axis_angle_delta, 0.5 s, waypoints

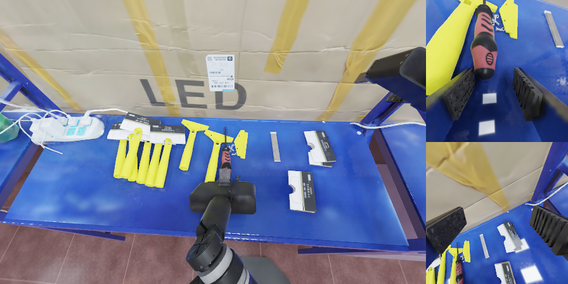R 588 -208 240, 69 -3 -73, -37 -88 -31, 79. L 439 115 25, 63 -17 -75, -4 -98 19, 45. Camera 252 139 559, 51 5 -86, 3 -100 -3

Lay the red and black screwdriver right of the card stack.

right position: 0.0 0.0 -0.1; rotation: -0.08 0.84 -0.53 0.2; gripper: 8.0
left position: 0.2 -0.4 0.0; rotation: 0.43 -0.18 0.88 0.9; gripper: 4.4
